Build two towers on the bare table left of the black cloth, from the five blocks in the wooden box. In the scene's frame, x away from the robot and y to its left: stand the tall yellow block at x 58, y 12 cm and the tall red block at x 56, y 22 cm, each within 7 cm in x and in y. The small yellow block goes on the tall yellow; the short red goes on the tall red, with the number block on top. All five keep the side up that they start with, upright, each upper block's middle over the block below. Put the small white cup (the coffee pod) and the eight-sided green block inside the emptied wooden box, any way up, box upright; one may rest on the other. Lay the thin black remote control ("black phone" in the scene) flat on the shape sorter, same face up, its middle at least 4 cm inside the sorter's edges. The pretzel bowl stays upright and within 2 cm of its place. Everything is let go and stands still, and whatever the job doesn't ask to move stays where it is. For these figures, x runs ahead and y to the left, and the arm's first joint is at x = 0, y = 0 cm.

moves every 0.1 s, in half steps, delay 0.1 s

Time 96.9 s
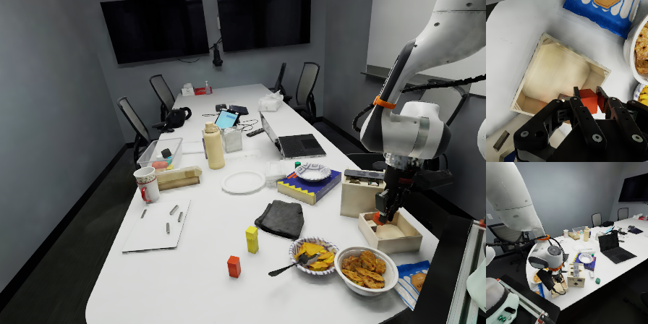C525 R595637408481597488414477455030e616471371

hold
R498484501
R500466500
R496456501
R494452500
R463460492501496497490
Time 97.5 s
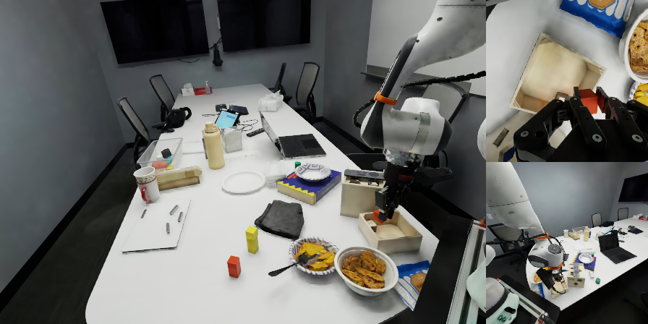C525 R595634408480597487414476456030e615469367

R433470486501492497490
R384480478501486497490
R347488472502480499490
R323494469502472499490
